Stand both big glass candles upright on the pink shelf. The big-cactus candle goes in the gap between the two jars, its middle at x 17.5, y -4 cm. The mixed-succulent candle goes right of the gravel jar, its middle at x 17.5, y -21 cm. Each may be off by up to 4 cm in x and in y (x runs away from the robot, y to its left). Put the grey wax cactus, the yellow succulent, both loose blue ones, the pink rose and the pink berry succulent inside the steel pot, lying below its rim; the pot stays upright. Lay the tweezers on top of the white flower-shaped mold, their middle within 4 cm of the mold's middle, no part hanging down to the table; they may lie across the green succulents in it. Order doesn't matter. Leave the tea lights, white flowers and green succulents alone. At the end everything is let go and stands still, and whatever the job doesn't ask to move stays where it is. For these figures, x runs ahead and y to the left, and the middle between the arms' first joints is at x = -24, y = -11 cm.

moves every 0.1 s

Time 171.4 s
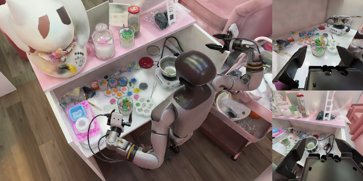C557 R589669436422531554558505581082e632684384 L484722365521524595598499479080e517707302

L497498497
L497498497
L497498498
L497498498
L498498498
L498498498
L498498498
L497498499
L497498499
L497498499
L497498498
L498498499
L498498499
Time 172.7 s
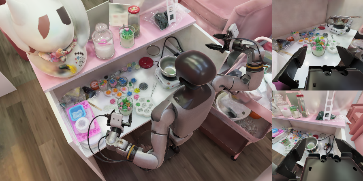C557 R589669436422531554558505581082e632684384 L484722364520524595598498480080e517707302

L498498499
L498498499
L498498499
L498498499
L499498499
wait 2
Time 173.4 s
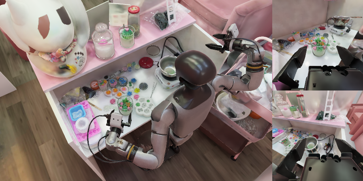C557 R589669436422531554558505581082e632684384 L484722364519524595598499480080e517708302

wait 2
L499512502
L498525504
L498539506
L500546507
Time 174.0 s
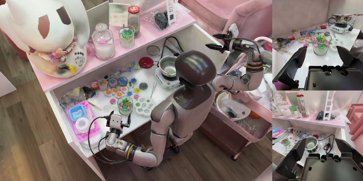C557 R589669436422531554558505581082e632684384 L483727365519522596598500481080e517711305

L502542507497501499500e494511512
L504541510497501499500e494509512
L506540513497501499500
L505531512
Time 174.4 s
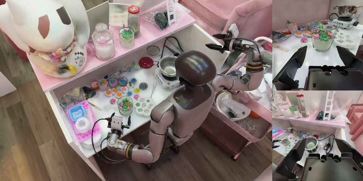C557 R589669436422531554558505581082e632684384 L483741370519522596598499481080e515716310

L507520514
L508510519
L509506523
L509504522
